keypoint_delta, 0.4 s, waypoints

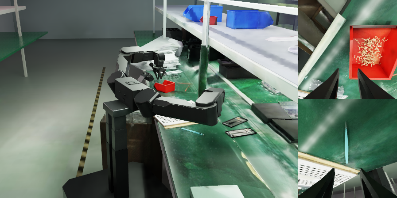R 273 684 1554, -27 94 21, -61 0 -79, 43. L 81 661 2300, -1 100 -1, 73 1 68, 32. Base. Camera 776, 0 34 94, 100 0 0

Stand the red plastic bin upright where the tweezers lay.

R499501500503500503497500496 L502494500501500501501500501 B500500500
